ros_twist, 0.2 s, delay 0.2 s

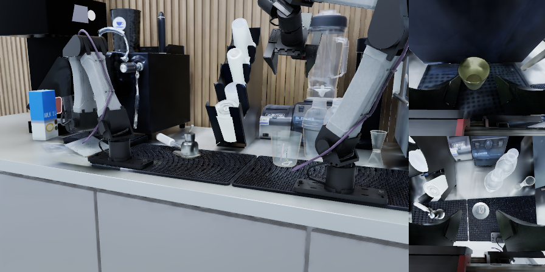R 198 -151 288, 78 3 -63, -3 -100 -9, 86. L 262 553 46, 99 -8 -7, -7 -100 4, 86. Camera -831 -329 306, 90 39 -21, 40 -92 0

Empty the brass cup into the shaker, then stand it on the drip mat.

right_twist: {linear: {x: 0.000, y: 0.000, z: 0.000}, angular: {x: 0.00, y: 0.00, z: 0.00}}
right_gripper: {position: 0.087}
left_twist: {linear: {x: -0.097, y: -0.005, z: 0.009}, angular: {x: -0.11, y: 0.03, z: -0.03}}
left_gripper: {position: 0.087}
